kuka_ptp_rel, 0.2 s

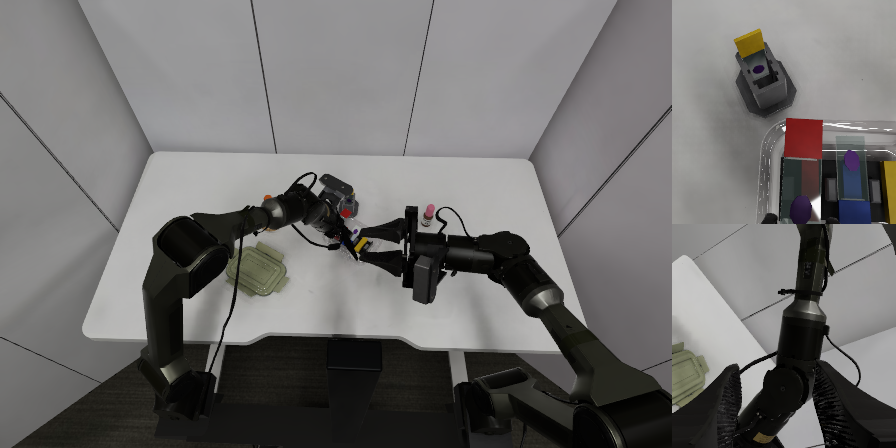R joints 18 63 -41 -92 -62 12, 182 -50 338, 16 97 -17, 48 7 87, 38. L joints -36 113 -78 9 32 -9, 384 19 91, 38 -23 -89, -57 -82 -3, 21. Camera -162 -14 910, 56 3 -83, 5 -100 0

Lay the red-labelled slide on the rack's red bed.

R: GRIP(38.4)
L: PTP_REL {A1 -0.13, A2 0.86, A3 -0.99, A4 -1.26, A5 1.48, A6 0.10}
L: GRIP(9.1)
